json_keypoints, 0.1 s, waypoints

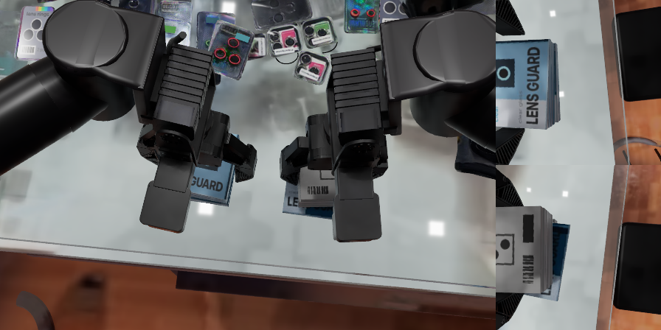R 398 -67 29, -1 -1 -100, -11 99 -1, 84. L 396 110 15, 0 0 -100, 12 99 0, 103. Camera 167 23 792, 30 3 -95, 9 -100 0
{"right": {"points": [398.4, -66.3, 149.1, 403.4, -119.0, 29.5, 392.0, -15.4, 28.8]}, "left": {"points": [396.9, 110.0, 135.0, 403.5, 171.0, 14.9, 389.0, 48.9, 15.0]}}

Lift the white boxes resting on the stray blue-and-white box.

{"right": {"points": [398.8, -76.8, 163.7, 404.2, -127.1, 43.7, 393.5, -26.6, 43.7]}, "left": {"points": [397.6, 110.9, 148.3, 405.1, 171.5, 28.0, 390.2, 49.4, 28.5]}}
